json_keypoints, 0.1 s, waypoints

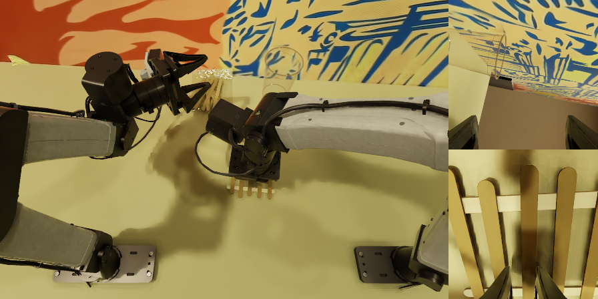R 188 6 21, 0 2 -100, -14 -99 -2, 19. L 355 114 178, 52 -86 -6, 20 5 98, 64. Camera -13 70 587, 43 0 -90, 0 -100 1
{"right": {"points": [188.0, 3.7, 140.9, 191.1, 26.0, 21.4, 185.4, -13.0, 20.5]}, "left": {"points": [293.6, 216.4, 185.0, 363.7, 116.1, 219.2, 347.1, 111.6, 137.1]}}

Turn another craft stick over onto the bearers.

{"right": {"points": [187.2, 3.2, 126.3, 188.5, 21.7, 6.2, 182.9, -16.9, 6.5]}, "left": {"points": [294.9, 217.6, 185.1, 364.6, 117.0, 219.4, 347.5, 112.2, 137.3]}}
